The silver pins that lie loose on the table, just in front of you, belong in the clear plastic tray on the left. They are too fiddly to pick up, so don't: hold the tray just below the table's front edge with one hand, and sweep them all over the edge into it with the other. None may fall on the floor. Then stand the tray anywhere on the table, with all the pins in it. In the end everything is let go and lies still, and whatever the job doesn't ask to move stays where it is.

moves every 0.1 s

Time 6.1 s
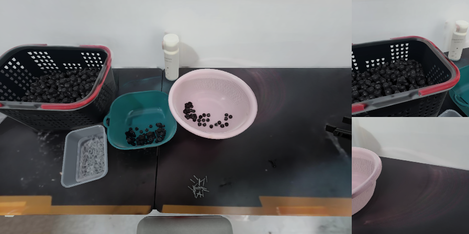C558 R615591304467558575592502539064e603544205 L405562278528559575594498466063e422540196

R492501496494507502495 L505506498500504502500
R484503493488513503495 L510512496500508504500
R473507487481519503489 L517519493499512505493
R469508483476525504491 L520523491500514507493
R465507482475526504487 L521525491500515507492
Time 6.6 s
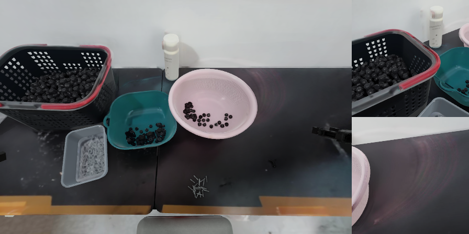C558 R603594298485578561598519501050e595547204 L412570276536563569585509448056e423541196

R466507484475526504491 L521525490499514506495
R463506486476526504487e498508550 L520524490499514507493e505501494
R459506486476526505491e496504558 L521524490499515507495e505500494
R456507486477526505486 L519524490500514507493
R450509486478527505490 L519524491500514508495
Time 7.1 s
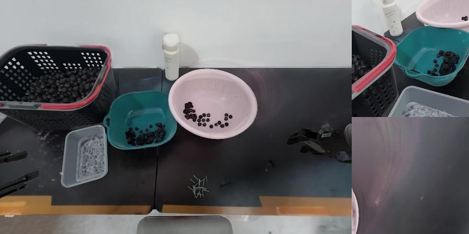C558 R582598289498597524579516441031e588551228 L423583271544569558565520426046e426542195

R439514486482527505486 L520525491499514508493
R433517487485528505490e460500523 L520524491500515507495
R430521487490526504488e481498513 L520524491500515507493
R435522490495522501492 L520524491499514507495
R435523491497521500492 L518521493500512507494
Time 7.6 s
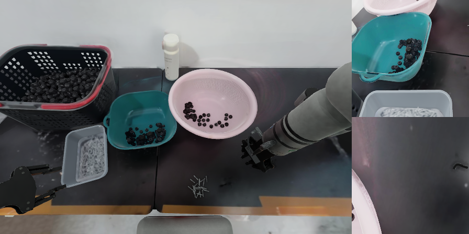C558 R549609282500600504536504407012e574550240 L433595266548576544538528412037e430544196

R434523492497521500495 L515518494500511506500
R442520494498517501495 L510513495499508504500e501498495
R450517495499515500500 L506508497500505502500e499497494
R465512497499510500495 L501504497
R476507499500505501500 L501502498
